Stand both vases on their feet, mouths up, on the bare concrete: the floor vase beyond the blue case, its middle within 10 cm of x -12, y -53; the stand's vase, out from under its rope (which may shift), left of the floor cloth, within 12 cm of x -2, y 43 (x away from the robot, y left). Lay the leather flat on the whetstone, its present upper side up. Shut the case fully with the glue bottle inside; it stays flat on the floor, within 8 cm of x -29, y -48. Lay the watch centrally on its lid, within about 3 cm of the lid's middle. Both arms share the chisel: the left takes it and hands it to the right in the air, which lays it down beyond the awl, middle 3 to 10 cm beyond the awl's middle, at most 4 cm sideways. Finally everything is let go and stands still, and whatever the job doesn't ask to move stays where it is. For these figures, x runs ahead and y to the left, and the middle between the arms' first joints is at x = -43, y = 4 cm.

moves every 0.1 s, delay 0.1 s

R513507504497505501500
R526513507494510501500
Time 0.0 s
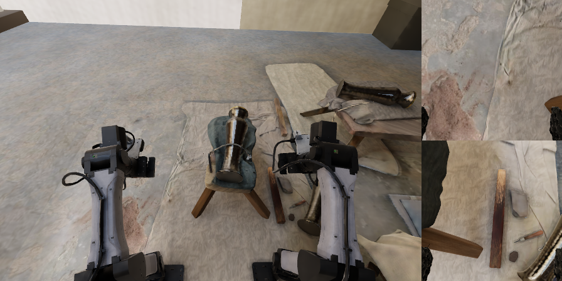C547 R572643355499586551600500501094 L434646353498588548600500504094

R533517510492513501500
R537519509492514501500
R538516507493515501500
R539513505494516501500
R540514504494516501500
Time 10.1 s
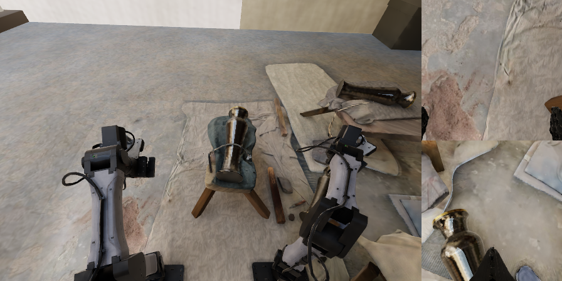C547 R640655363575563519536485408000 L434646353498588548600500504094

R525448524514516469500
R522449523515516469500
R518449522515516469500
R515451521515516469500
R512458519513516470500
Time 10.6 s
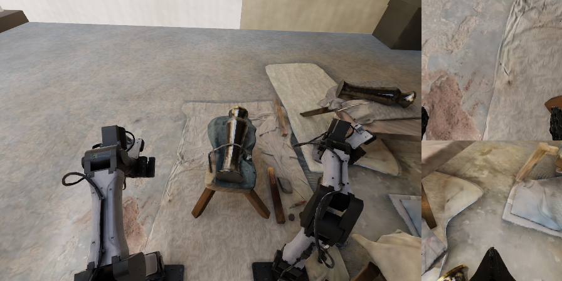C547 R648647372593535511516487402000 L434646353498588548600500504094

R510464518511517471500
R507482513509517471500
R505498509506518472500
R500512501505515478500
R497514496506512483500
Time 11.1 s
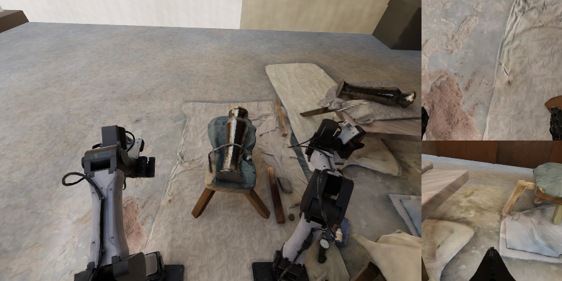C547 R653648380600505496496490401000 L434646353498588548600500504094

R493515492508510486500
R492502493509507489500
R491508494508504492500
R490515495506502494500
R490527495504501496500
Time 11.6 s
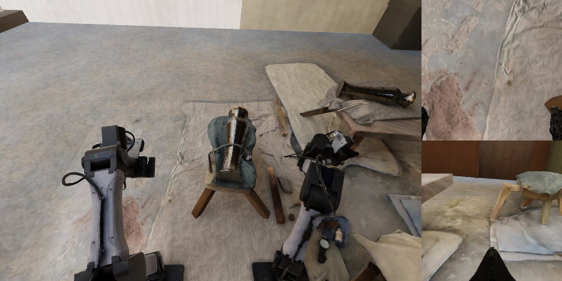C547 R654659378599494485485495401000 L434646353498588548600500504094

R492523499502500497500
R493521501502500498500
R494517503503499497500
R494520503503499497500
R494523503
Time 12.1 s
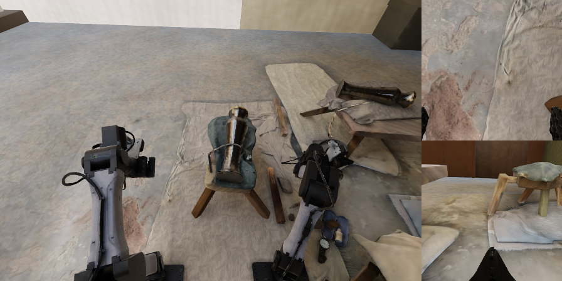C547 R653670376598492483482498402000 L434646353498588548600500504094

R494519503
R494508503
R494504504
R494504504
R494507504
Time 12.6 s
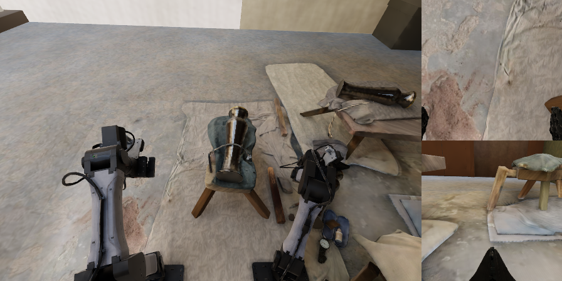C547 R653677376598492482482499402000 L434646353498588548600500504094

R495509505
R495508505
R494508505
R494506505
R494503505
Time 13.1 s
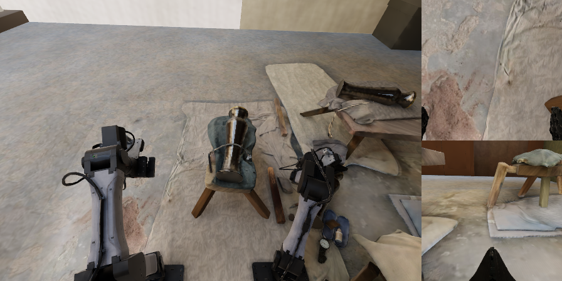C547 R653681376598492482482499402000 L434646353498588548600500504094

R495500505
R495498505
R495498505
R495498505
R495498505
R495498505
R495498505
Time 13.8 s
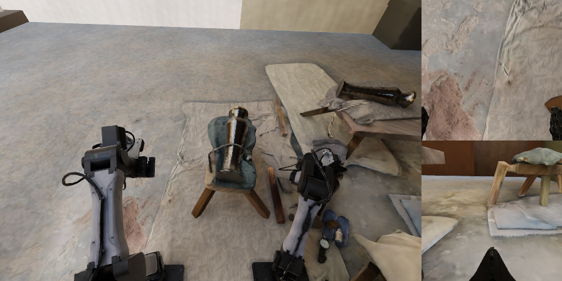C547 R653682376598492482482500402000 L434646353498588548600500504094

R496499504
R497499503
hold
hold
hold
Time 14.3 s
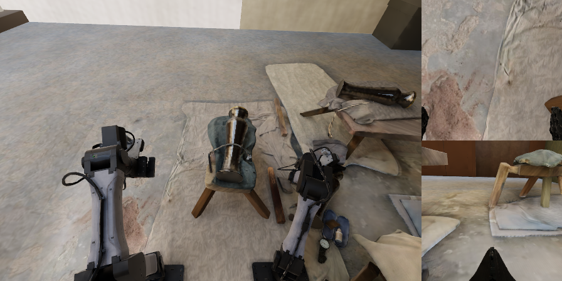C547 R651682377598491483483499401000 L434646353498588548600500504094

R506485511498494505540
R513469522497488510540
R515460523497484516540
R515451518500483519540
R511460510500483522540
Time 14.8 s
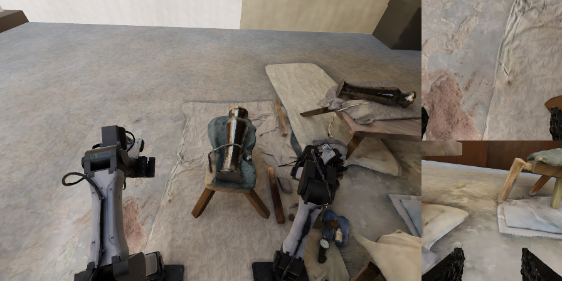C547 R653677382600500493493491401055 L434646353498588548600500504094

R509479500497485525529
R505496491494486527513
R500501488493487528505
R496497485495488527500
R493491485497489526500
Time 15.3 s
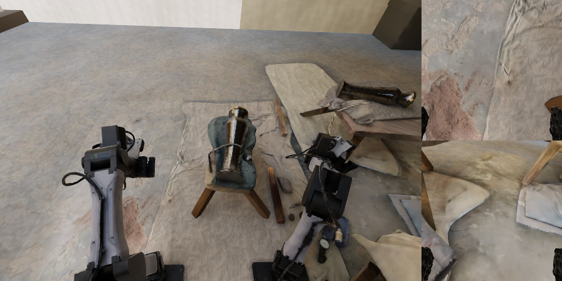C547 R655674383595528509515482403093 L434646353498588548600500504094

R491488484498489525500
R490487483499489525500
R487488482499489524500
R484488482499489524500
R481488481498489524500
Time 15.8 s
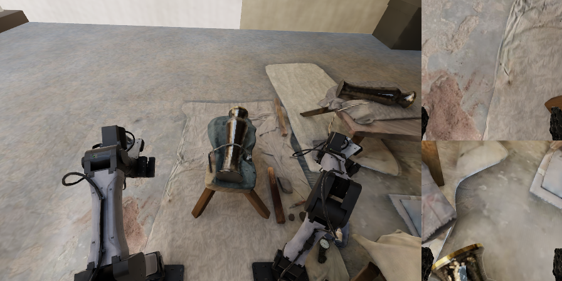C547 R653678379580558518535480409093 L434646353498588548600500504094

R478487481497489523500
R476487478496489523500
R473487476495489523500
R472487475495489522500
R471488474494489522500
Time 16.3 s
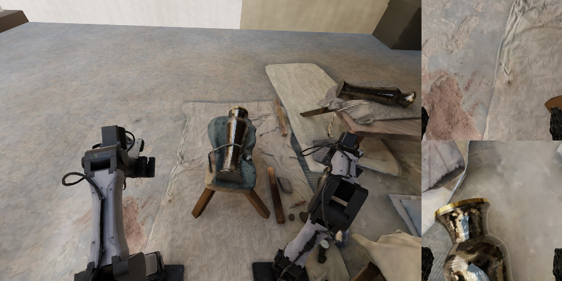C547 R646682373556581520552485416093 L434646353498588548600500504094

R469490474493488522500
R469491473493488522500
R476490479495491516500
R477494480494492516500
R479495481494493515500
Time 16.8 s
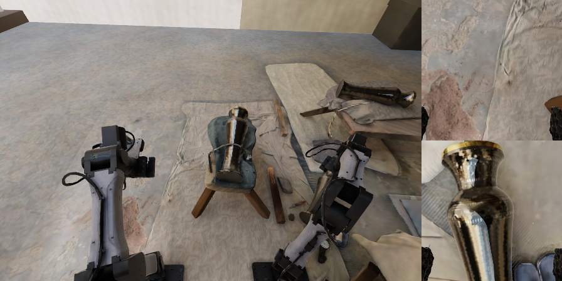C547 R637684366532593517566491425093 L434646353498588548600500504094

R481496482494493514500
R486498484495495511500
R487499484495496511500
R489498486496496510500
R490496487496497509500
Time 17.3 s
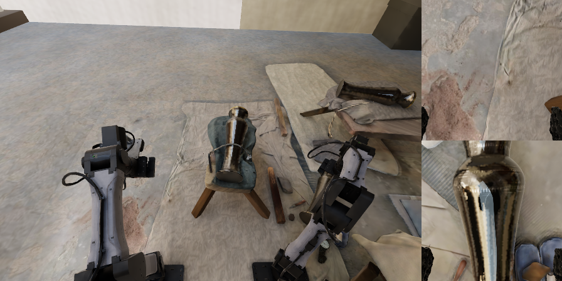C547 R632685363520597513573494431093 L434646353498588548600500504094

R490496487496497509500
R489496487496497509500
R489496486496497509500
R491495487497498508500
R494493489498499506500
